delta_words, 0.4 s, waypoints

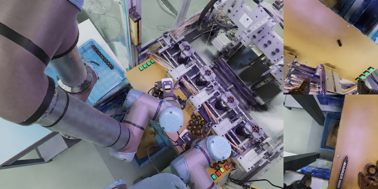R 194 911 -3, -15 99 -4, 71 14 69, 88. L 122 831 250, 11 84 54, -92 -12 38, 88. Camera 1178, 0 96 28, 100 0 0

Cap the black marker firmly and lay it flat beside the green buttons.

R tipaway 0 L left 44 down 76 near 17 tipaway 9 ccw 6 tipright 11
